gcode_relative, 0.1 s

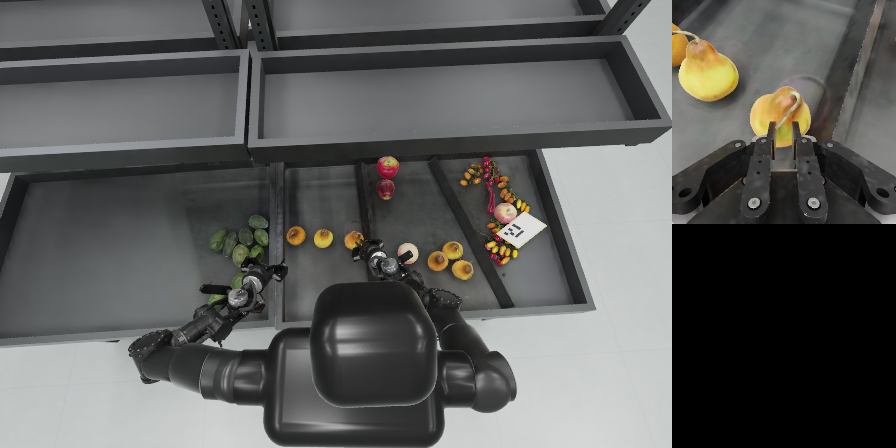R 460 -46 73, 61 34 -72, 49 -87 0, 19. L 364 269 187, 72 -18 -67, 24 97 -1, 86. Camera 23 24 1333, 38 2 -92, 2 -100 -1

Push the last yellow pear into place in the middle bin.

T1 G91 G1 X-0.4 Y0.3 Z0.1 A0.0 B0.0 C0.0 S18.1
T2 G91 G1 X0.0 Y0.0 Z0.0 A0.0 B0.0 C0.0 S87.4
